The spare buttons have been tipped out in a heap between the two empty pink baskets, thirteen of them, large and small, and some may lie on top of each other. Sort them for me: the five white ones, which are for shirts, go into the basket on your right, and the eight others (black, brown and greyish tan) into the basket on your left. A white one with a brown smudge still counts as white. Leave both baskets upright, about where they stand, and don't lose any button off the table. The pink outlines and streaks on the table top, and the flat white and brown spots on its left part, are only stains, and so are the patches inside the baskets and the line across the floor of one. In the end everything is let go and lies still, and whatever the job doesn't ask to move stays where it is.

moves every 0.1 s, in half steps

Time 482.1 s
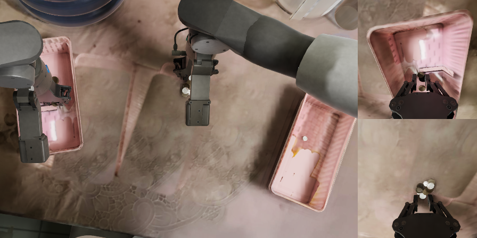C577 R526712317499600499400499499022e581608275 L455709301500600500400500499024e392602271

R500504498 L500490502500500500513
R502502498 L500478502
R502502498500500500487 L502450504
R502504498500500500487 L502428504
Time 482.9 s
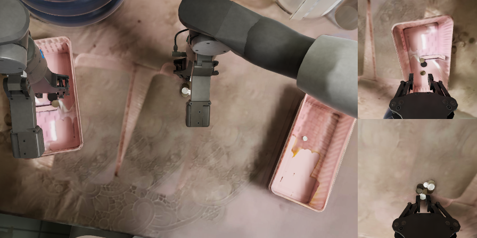C577 R526712316499600499400499499013e581608275 L458692301500600499400500498032e392597269

R500460500 L575484513
R500438502 L588490514
R501426506 L579494511e571472556
R500426504 L567494508e564470543
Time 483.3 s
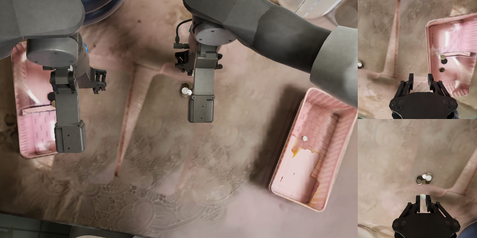C577 R526700316499600499400499499013e583602274 L474690303501600499400501499032e403593280

R500446502 L533496509
R500466502 L508498505
R502486500
R500494502 Le506484501
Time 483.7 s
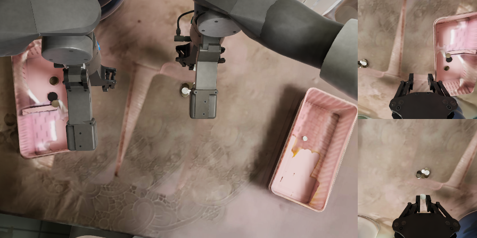C577 R526694317499600499400499499013e584598273 L477689303500600500400500499032e407591282

Le508486501
hold
hold
hold
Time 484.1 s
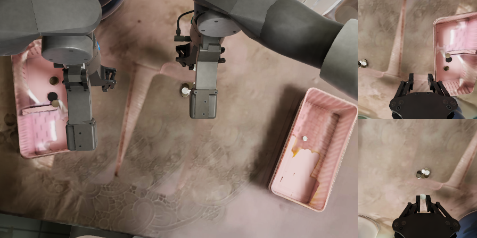C577 R526694317499600499400499499013e584598273 L477689303500600500400500499032e408590282

hold
R521496490 L518502502500508500489
R540492480 L535504505500518500489
R566488470 L555506507500528500493
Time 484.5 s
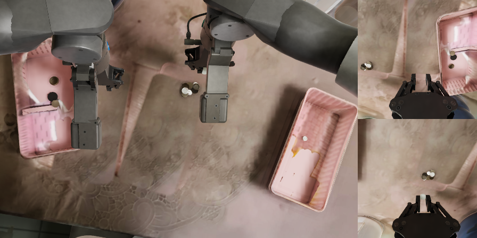C577 R532693314499600499400499499013e590597270 L482690304500600500400500508022e413589285

R579486461 L567506508500536500500
R594492452e577476445 L579506509500542500500e579492533
R600498445e581482435 L587508512500544500500e587498530
R609502442 L590506514500548500500
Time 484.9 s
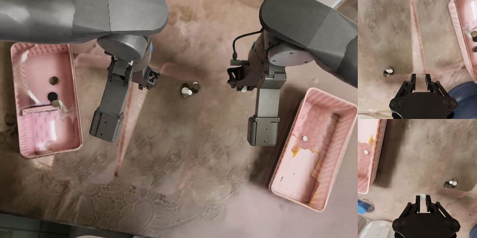C577 R551691304499600500400499499013e606593258 L498691307500600500408500538022e429589291

R609502440 L595502512500548498500
R607500442 L595500512500546498500
R603500443 L591500512500546500500
R594502450 L583506511500542500500
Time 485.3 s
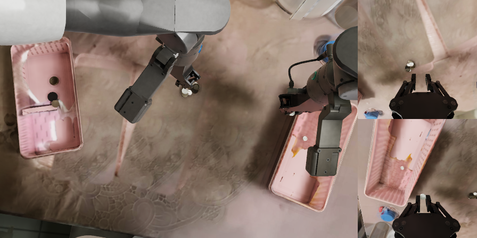C577 R574691293500600499400500499013e621594239 L516691310500600500426500568022e445593295

R584502452e546528410 L577512507500538500500
R565500464e534526427 L561516505498530500500e551546504
R550502472 L548514502498522498500e538544503
R525502486 L528510500498510498500
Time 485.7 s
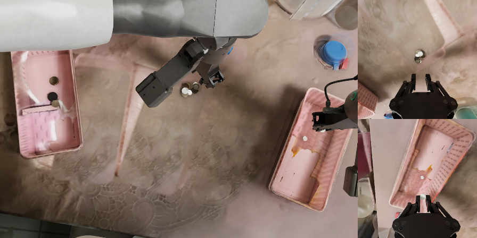C577 R586691287499600499400499499013e628598226 L527694311500600501441499581022e455600296

R506500495 L512504495
hold
hold
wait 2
R500520500 L500518498
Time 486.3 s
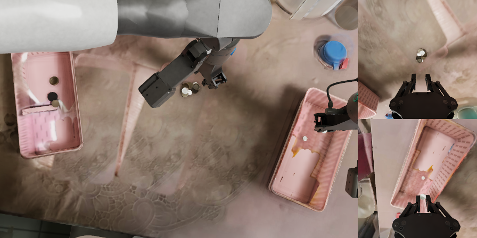C577 R587692286499600500400499499013e628599225 L528695311500600500442500581022e456601295

R500540500 L500538498
R500562496 L498554496
R500574496 L500562496
R499564494 L500556498
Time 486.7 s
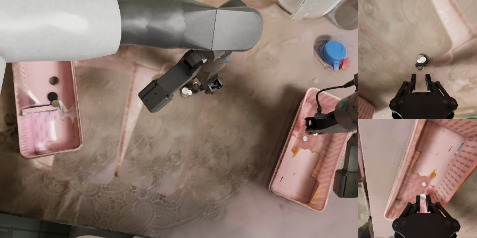C577 R587703286499600500400499499013e627602228 L528705311500600500442500582022e457608296

R501550494 L500546496
R502530498 L500532498
R502516498 L500522498
R500506500500500498521 L498514502
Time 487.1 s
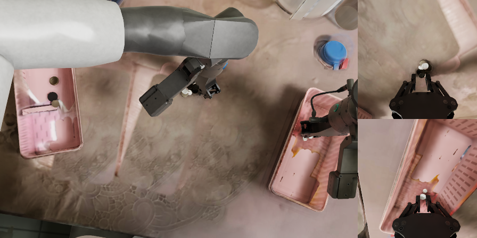C577 R587708286499600500400499499016e627604230 L528711311500600500442501581022e458613295

R500504500500500498521 L498510502
R500492498500500500514e503506492 L498506500500500500487
R498480498e505504488 L498504500500500500487e506486499
R498454500 L498504500500500500492e508484499
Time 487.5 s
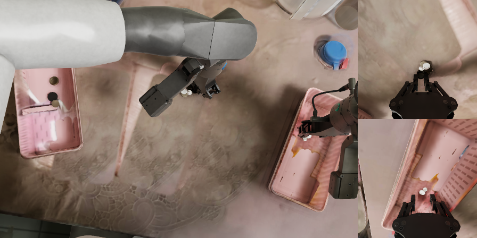C577 R587705285500600499400500499033e627604228 L528712310501600499442501581013e458612295

R498432502 L496502502
R501430508 L496494502
R501440506 L498488500
R465458517 L500462502500500500506
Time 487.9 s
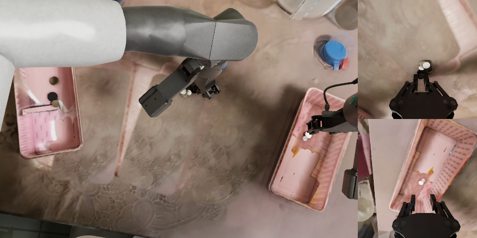C577 R586693286499600499400499500033e627600227 L528710310500600499442501581013e458610295

R430472530 L500440504
R415482536 L501428506
R419488535 L500426504
R454494522 L501446506
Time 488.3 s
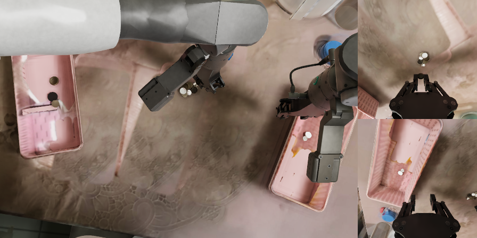C577 R570689292499600500400499499033e622596239 L528697310500600499442501581013e457602295

R487500507 L501466506
L498484502
L498492502
hold
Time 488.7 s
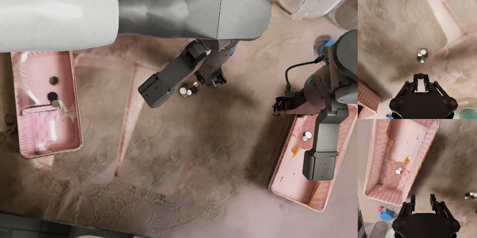C577 R569689293500600500400500499033e621596240 L528694311500600500442500582013e457599295

hold
hold
hold
hold
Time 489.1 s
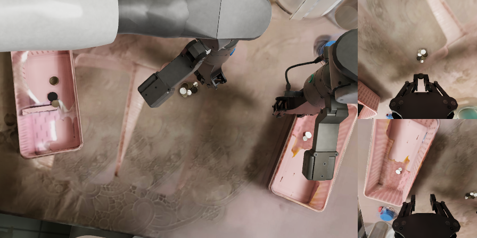C577 R569690293500600500400500499033e621596240 L528694311500600500442500582013e456598295

hold
hold
R489502507500508500484 L476496500500490500500
R475504514500514500484 L450490498500482500500
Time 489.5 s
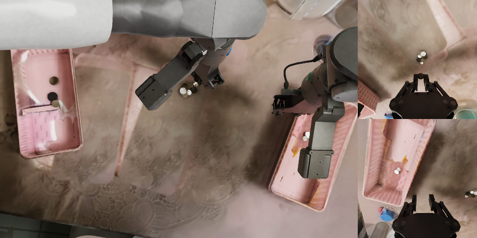C577 R569690293500600500400500502028e621596241 L526694310501600499440501580013e455598295

R458504520500520500490 L416486501502472502500
R450506524500528500500 L398486499502466502500
R441506531500532500500e453484558 L377492499502460502500
R435508536500536500500e445482561 L367496496500456500500e368500478
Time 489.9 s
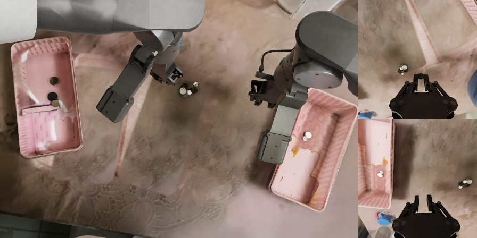C577 R556691299499600499403499526018e613595252 L503691310500600500419500559013e434591293

R433504540500536498500 L359498492500454500500e358512464
R431500540500538498500 L361500490498452498500
R429500538500538500500 L361500490498452500500
R431500536500536500500 L363500494500452500500
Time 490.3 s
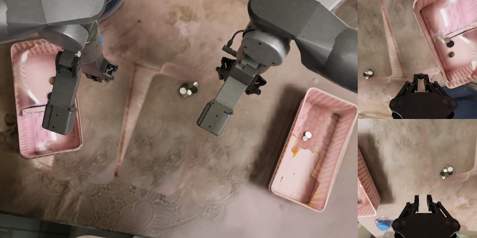C577 R542691307500600499415500552018e601595263 L474691309500600500404500527013e407593282

R437506534500532500500e437496540 L377500493500458500500
R441510531502530500500e439494536 L387500494500462500500
R460512528502524498500 L411500498500470500500
R468514521500518500500 L430500498500476500500
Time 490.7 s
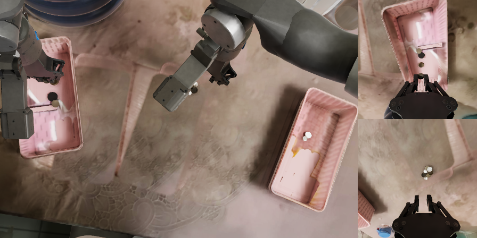C577 R531693313500600500427500568018e590595270 L453691308500600499400500503013e391595269

R483510512500510500500 L464498499502486500500
R494502505e490492503 L490500501
Re496490500
R502498502
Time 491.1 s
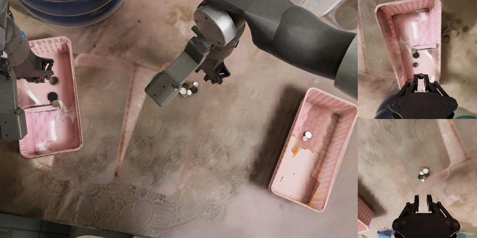C577 R529694313500600499429500570018e588595271 L450691308501600500400501498013e389596266

hold
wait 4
R500520502 L500520500
R498540502 L500538500
R498562498 L498560496
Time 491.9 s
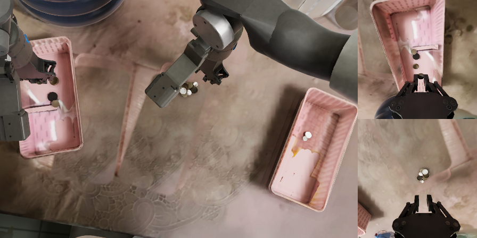C577 R529698314500600500429499570018e587597272 L450695308501600501400501499013e389597267

R496570498 L498574496
R498562498 L495564494
R498550496 L495548494
R500534498 L498526496e503524506
